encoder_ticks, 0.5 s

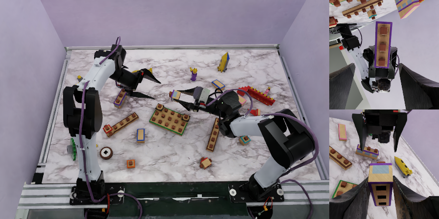R joints 28 96 35 68 -42 -19, 331 -9 184, 34 94 9, 85 -35 40, 31. L joints -11 119 102 -69 53 -68, 367 85 171, -10 -80 -60, 86 -37 35, 65. Camera -166 52 944, 50 -1 -87, -1 -100 0
2371,3140,2448,2824,1574,1832,31,1925,3406,3207,1265,2652,1274,65

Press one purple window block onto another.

2371,3140,2449,2824,1574,1832,0,1911,3381,3173,1326,2687,1240,66
